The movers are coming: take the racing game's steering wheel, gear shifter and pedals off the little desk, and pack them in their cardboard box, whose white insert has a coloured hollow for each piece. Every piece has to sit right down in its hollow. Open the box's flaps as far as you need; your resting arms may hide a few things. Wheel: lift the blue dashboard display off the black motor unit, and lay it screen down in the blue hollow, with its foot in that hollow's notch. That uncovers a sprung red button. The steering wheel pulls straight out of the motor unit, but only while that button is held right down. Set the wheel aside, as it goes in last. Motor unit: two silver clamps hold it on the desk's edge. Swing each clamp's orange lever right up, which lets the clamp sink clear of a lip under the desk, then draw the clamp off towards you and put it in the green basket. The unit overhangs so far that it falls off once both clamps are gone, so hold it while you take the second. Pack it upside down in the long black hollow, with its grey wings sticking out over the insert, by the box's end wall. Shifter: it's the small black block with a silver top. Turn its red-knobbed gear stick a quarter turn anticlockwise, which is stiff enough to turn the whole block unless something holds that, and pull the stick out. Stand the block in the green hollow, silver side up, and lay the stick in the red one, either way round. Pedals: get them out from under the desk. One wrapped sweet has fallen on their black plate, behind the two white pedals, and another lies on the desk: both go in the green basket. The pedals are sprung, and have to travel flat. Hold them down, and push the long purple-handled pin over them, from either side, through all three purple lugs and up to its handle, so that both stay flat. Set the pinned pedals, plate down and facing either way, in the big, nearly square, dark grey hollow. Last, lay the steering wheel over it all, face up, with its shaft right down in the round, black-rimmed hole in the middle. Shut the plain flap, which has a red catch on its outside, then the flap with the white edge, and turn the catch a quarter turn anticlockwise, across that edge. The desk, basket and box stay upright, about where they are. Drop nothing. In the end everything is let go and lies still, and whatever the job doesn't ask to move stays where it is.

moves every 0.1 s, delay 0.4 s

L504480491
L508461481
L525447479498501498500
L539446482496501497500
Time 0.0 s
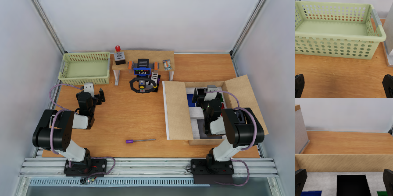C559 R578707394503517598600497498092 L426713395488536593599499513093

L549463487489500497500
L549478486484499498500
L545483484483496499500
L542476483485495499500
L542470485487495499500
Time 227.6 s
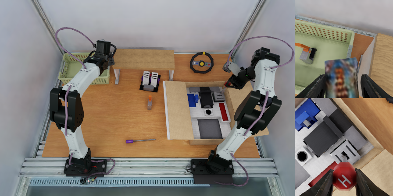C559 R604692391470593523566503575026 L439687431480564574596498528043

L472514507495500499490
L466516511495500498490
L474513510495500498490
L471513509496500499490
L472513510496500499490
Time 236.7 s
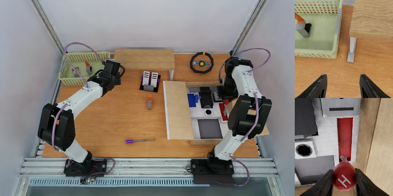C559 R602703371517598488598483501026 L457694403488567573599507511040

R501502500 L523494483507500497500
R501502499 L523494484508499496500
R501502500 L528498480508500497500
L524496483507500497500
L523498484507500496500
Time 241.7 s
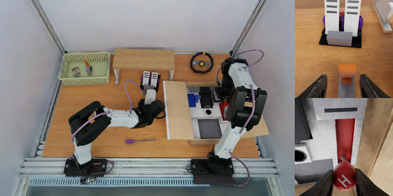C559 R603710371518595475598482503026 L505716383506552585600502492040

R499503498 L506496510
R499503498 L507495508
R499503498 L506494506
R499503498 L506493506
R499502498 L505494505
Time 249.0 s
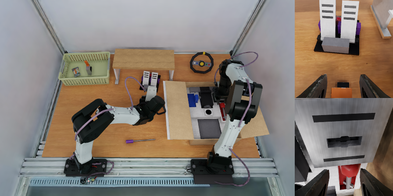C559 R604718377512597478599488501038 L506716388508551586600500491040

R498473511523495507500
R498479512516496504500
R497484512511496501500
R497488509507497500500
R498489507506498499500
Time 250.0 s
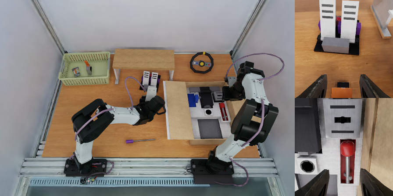C559 R605708376498599511600502501038 L506716388508551586600500491040

R500488505505499498500
R500488505505499498500
R499488505505499498500
R499488505505499498500
R499488505505499498500
R500488505505499498500
R500488505505499498500
R500488505505499498500
R500488504505499499500
R500488504505499499500
R500488504505499499500
R499489504504499498500
R499489504504499498500
R500490504504499499500
R501492504503500499500
R501492503503500499500
R500492504503500499500
R500492504503500499500
R500492504503500499500
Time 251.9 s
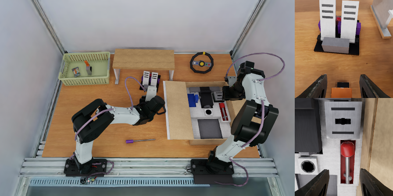C559 R605706376498599513600502502038 L506716388508551586600500491040

R500492504503500499500
R500492504503500499500
R500493504503500499500
R500493504
R501495503
R501497503
R501497503
R501497503
R501497503
R501497503
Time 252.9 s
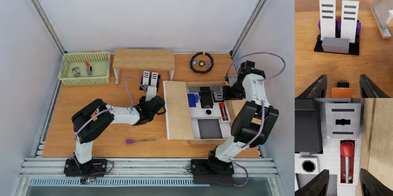C559 R605705376499599514600501502038 L506716388508551586600500491040

R501497503
R501497503
R501497503
R501497503
R501497502
R501498502
R501498502
R500498502
R500498502
R500498502
R501498501
R501498501
R501498501
R501498501
R501498502
R500498502
R500498502 L500500500500500500460
L500500500500500500460
L500500500500500500477
L500500500500500500485
L500500500500500500485
L500500500500500500485
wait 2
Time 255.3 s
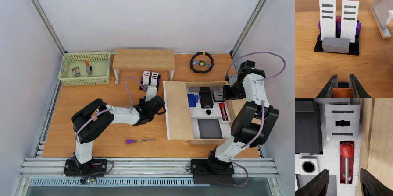C559 R605705377499599515600501502038 L506716388508551586600500491016

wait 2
L500485500
L500470500
L487460506500499500490
L474451512501498499490
L462450517502497498490
L458455519502497498490
L459466516501498499490
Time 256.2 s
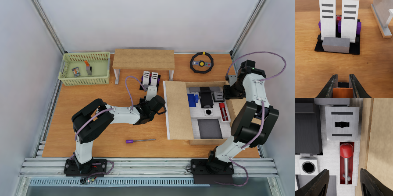C559 R605705377499599515600501502038 L506715388506553585600503491016

L473481506
L472486504
L470486505499502502490
L463481509500501501490
L470480508
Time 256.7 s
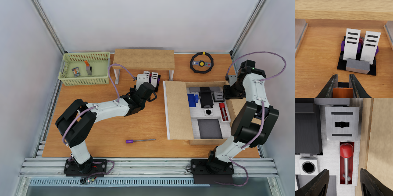C559 R605705377499599515600501502038 L491701397502551586600499499016

L471479508502500500490
L472481507
L466481509501501500490
L472483506
L471481507502501499490
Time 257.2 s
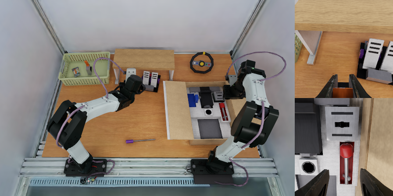C559 R605705377499599515600501502038 L478697402498551586600500502016

L473482507501502499490
L467482510501502499490
L473482508
L474479509503501499490
L477476510503502499490
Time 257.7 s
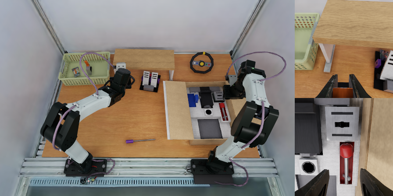C559 R605705377499599515600501502038 L467694407496552585600501504016

L471473514504502499490
L477471513505501499490
L476470515506501498490
L477471515505502498490
L471472518505502498490
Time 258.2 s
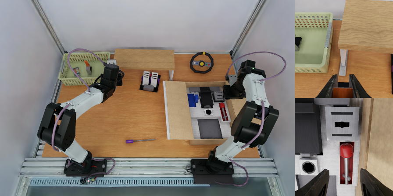C559 R605705377499599515600501502038 L453694411492555583600502508016

L477475515505501499490
L476480515504502500490
L478485516503503500490
L472486520503502500490
L477487517503501500490
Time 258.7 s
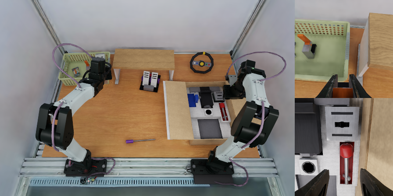C559 R605705377499599515600501502038 L438688417488553584599500513016

L476486517503501500490
L477486518503502500490
L471485522504502499490
L477486517504502500490
L475487516504502500490
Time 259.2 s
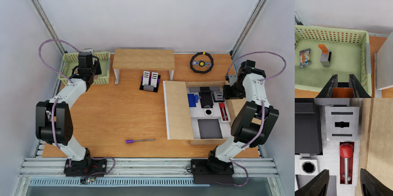C559 R605705377499599515600501502038 L426688422485554583598501517016

L477486518504503500490
L472484523504502500490
L479484518504502500490
L476487518504502500490
L477489519503502500490
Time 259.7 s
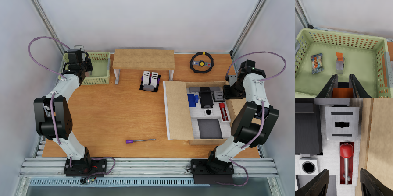C559 R605705377499599515600501502039 L414688428483554582598500519016

L475489523504502500490
L477496530504502500490
L483502534504503500490
L493511535504504500490
L500517532504505500490
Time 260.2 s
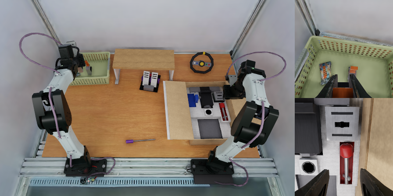C559 R605705377499599515600501502039 L401687435481554582597500523016

L503522522505504501490
L503519517507504501490
L503507514509503502490
L504507510509503502490
L505509508508503501490
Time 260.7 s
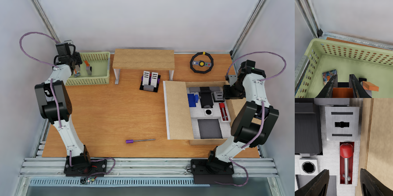C559 R605705377499599515600501502039 L395700444481558579597500524016

L505510507507503501490
L505510506506503501490
L505504506506503501490
L505500506507503501490
L505498506507503501490
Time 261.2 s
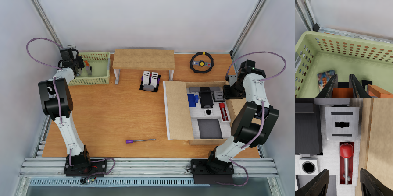C559 R605705377499599515600501502039 L395709446481556581597500523016

L505498505506503501490
L505500504505503501490
L506501504505503501490
L506500504505503501490
L506498504505503501490
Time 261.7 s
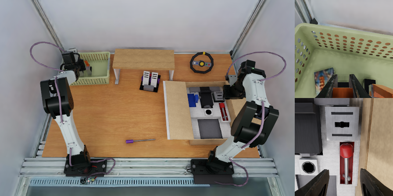C559 R605705377499599515600501502039 L395714447481555581597500523016

L506495504505503501490
L506495503504503501490
L506495502504503501490
L506495502504503501490
L506495502504503501490
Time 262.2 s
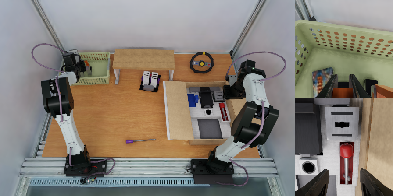C559 R605705377499599515600501502039 L395715447481554582597500523016

L506495502504503501490
L506495502503503500490
L506495502503503500490
L506495502503503500490
L506495502503503500490
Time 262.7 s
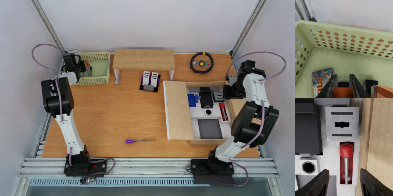C559 R605705377499599515600501502039 L395715447480554582597500523016

L506495502503503500490
L506495502503503500490
L506495502503503500521
L506495502503503500521
L505495502503503501519
L504498500
L502501498
L501501498
L503495486
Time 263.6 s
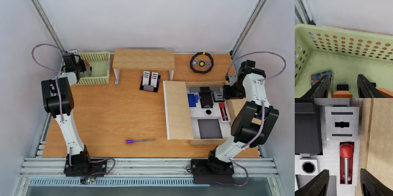C559 R605705377499599515600501502039 L395714448482551584598499522035

L506489474
L508475462
L509453461
L516446465503501500500
L524458465
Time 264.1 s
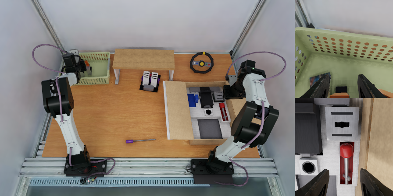C559 R605705377499599515600501502039 L396717445483552584598500521035

L524481469497502499500
L533504470493503498500
L536514471492503498500
L539516469493502498500
L528509476495501498500
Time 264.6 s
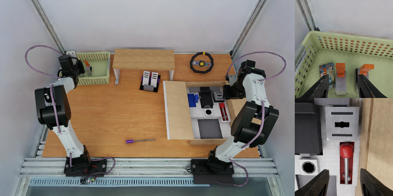C559 R605705377499599515600501502039 L402699433484546587598500518035

L526503479497500499500
L525500480499499499500
L532503475498499499500
L526501481
L527499483500499499500
